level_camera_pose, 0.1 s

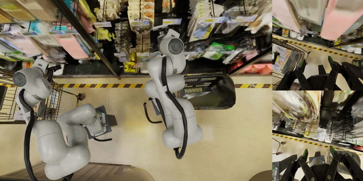R 57 935 475, -15 88 46, 95 0 31, 88. L -657 944 347, -13 88 45, 95 -3 32, 88. Camera 1687, -10 98 20, 99 10 0
R514734369485588546595500531088 L336736337487588545595497532088

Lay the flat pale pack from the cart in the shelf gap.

R514734366486588545595499531075 L334737335487589543595499531047
